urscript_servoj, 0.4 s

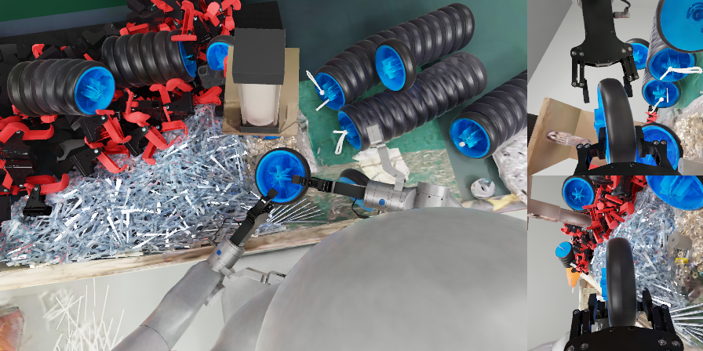R joints -26 33 -11 -116 80 39 11, 299 -45 183, 43 85 -30, 18 -40 -90, 55. L joints 11 33 49 -81 73 -9 54, 280 25 146, 64 -73 24, 5 -27 -96, 35. Camera 115 74 944, 26 -4 -96, -17 -99 0
servoj([-0.4603, 0.5752, -0.1913, -2.0168, 1.3983, 0.6778, 0.1989]) # right
rq_move(55) # right
servoj([0.1955, 0.5737, 0.8629, -1.4162, 1.2729, -0.1632, 0.9497]) # left
rq_move(130) # left

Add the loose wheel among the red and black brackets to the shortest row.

servoj([-0.4475, 0.5654, -0.2032, -2.0067, 1.3912, 0.6767, 0.1940]) # right
rq_move(192) # right
rq_move(194) # left
